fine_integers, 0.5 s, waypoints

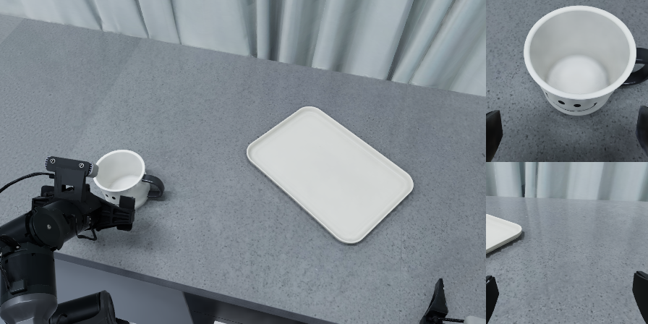R 186 -296 82, 99 -3 -15, -2 -100 6, 100. L 182 334 91, 68 11 -73, 13 -99 -3, 100. Camera -114 -4 720, 57 16 -81, 27 -96 0
18639,-29647,8220,23344,397,20138,9980,18217,33414,9062,-28462,-1718,-11273,9980

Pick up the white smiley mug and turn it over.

18640,-29647,8215,23346,398,20135,9980,19402,32967,10693,-29099,-367,-11513,9980
